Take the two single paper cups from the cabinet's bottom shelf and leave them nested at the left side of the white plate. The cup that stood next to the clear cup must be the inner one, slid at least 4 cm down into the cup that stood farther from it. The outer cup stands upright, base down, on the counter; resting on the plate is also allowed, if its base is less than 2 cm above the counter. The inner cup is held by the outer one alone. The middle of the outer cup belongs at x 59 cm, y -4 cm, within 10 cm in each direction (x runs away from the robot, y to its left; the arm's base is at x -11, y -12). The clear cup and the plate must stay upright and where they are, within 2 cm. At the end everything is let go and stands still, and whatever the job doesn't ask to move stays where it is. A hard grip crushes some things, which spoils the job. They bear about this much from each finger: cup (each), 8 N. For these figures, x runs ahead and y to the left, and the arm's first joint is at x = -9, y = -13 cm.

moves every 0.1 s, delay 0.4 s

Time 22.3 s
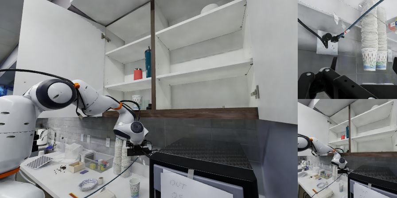C492 R476556491490554584401500488089e410477357

R480428467500505499500
R485428471500509499500
R489429474500512499500
R492429480499516499500
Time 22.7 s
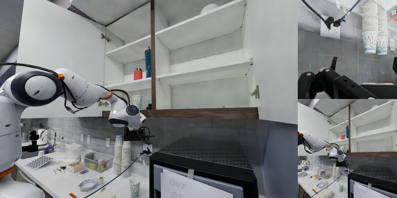C492 R473533486494553584400500494089e407475343

R495429485499518499500
R500428491499519499500
R504426496499519499500
R507429499499518499500
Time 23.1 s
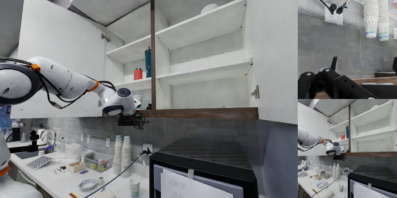C492 R470509478502552585400499503089e400474330

R508432500498517500500
R507444501497514500500
R507453501496512501500
R507473503496508501500
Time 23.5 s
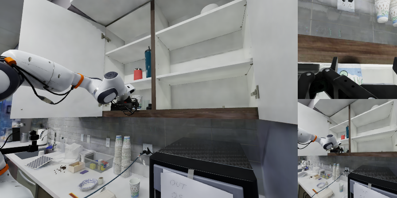C492 R468486475519551584402500522089e392475326

R508488505496505501500
R508499506496502501500
R507504505496501500500
R505504504496501500500
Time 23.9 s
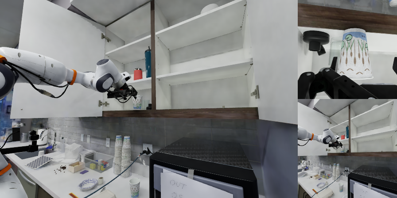C492 R468467473531550581407500536089e387475328

R504503504496500500500
R503502503497500500500
R502501502
hold
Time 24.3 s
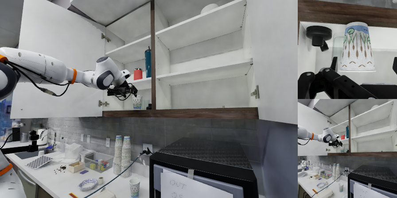C492 R469465474533551580408499539089e387475330

hold
hold
hold
hold
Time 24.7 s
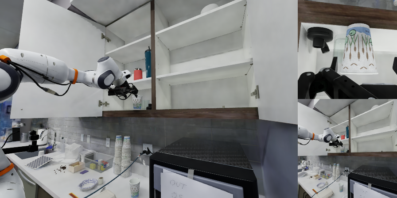C492 R470466475533553578408500539089e387475332

R503505508
R506510517
R511513529
R515512535
R516507533
R516502530
R514498527
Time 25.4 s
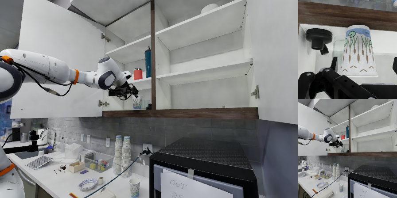C492 R471468476533554578408500539089e388474334

R510495521
R508494519
R507494517
R506495516
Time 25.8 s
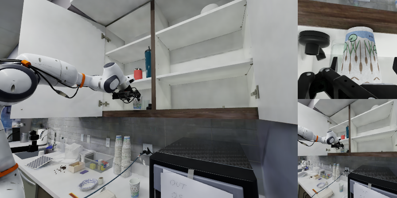C492 R474472485532555577408501538089e393474340

R505496513
R505496513
R505496513
R505495513
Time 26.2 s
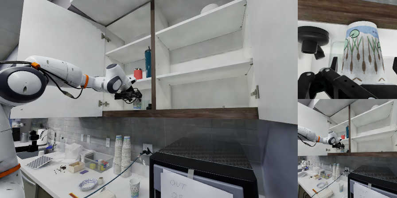C492 R476472489532555577408501538089e396474344

R505496514
R504496511
R503496509
R502496507
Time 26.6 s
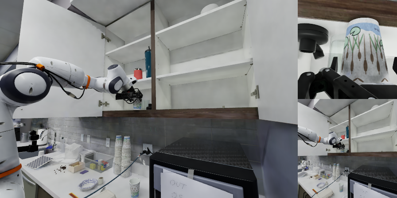C492 R477472491532555577408501538089e398474346

R501496506
R501496505
R501496505
R501498504
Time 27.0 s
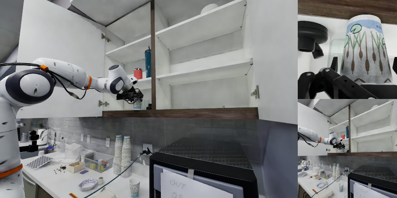C492 R478472493532555577408500538089e399474347

R500499503
hold
hold
hold
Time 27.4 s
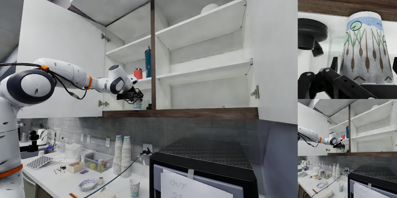C492 R478471494533554578408500539089e399474348

hold
R500500499499500500494
R500500499499500500494
R500500499499500500495
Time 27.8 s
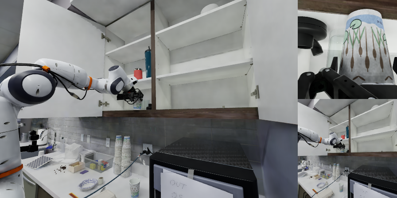C492 R478471495533553578408500539089e400474348

hold
hold
hold
hold
hold
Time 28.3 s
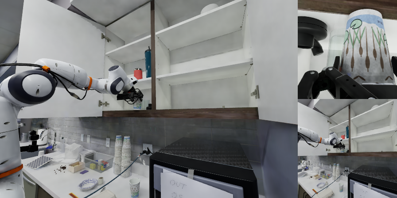C492 R479470495533553578408501539083e400474348

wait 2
R499496499
R500490500
R500483499
R500479498
R500477496
R499476495
R500483496
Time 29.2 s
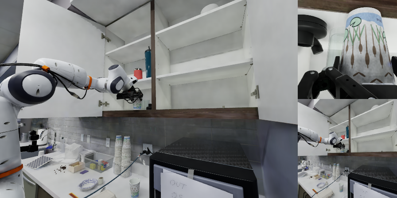C492 R478469494533553578408501539083e400474348

R501490498
R502497500
R502500501
R502501501
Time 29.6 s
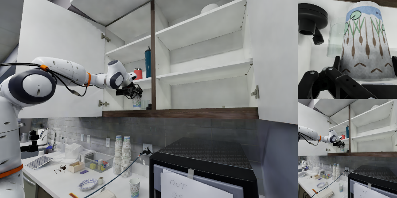C492 R477462493533553578408501539083e400474348

hold
hold
hold
hold
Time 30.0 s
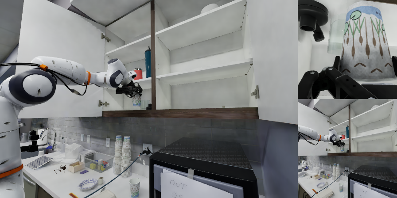C492 R477461492533554578408501539083e400474349

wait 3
R495499490500497500500
R491498480500495500500
R484501468500492500500
R476506458501489499500
R472510457501488499500
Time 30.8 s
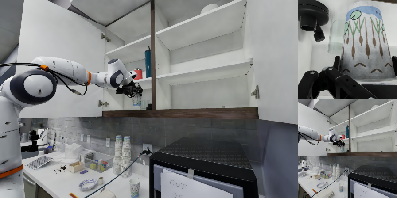C492 R478461493533553578408501539083e400474348

R472525462500487499500
R474539469500487500500
R476550476501486500500
R482542483501489500500
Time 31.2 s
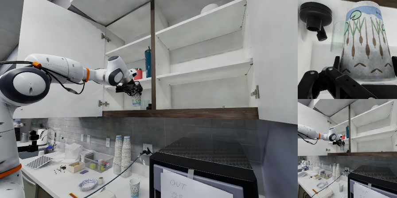C492 R477459486529553579406501534083e398474344

R485542489502491499500
R488542494503492499500
R488547497504492499500
R491539497504494499500
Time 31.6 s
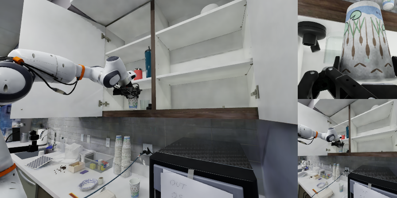C492 R471468478520555581403501523083e393474335

R492540497504494499500
R492542497504494498500
R491546497504493498500
R493538497503495498500
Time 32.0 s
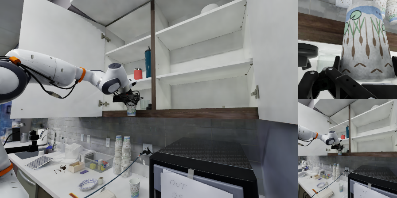C492 R469480477513556582401500515083e393474332

R494539498503495499500
R495540500504494499500
R495546502504493499500
R498539502503495498500
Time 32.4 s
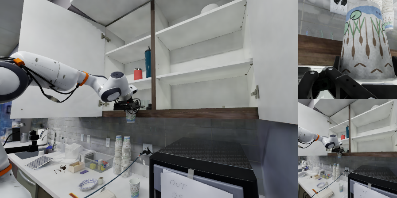C492 R467492478508555583400500509083e394474330

R500540506503496498500
R501541510503496498500
R503546512503496498500
R504539510503497498500
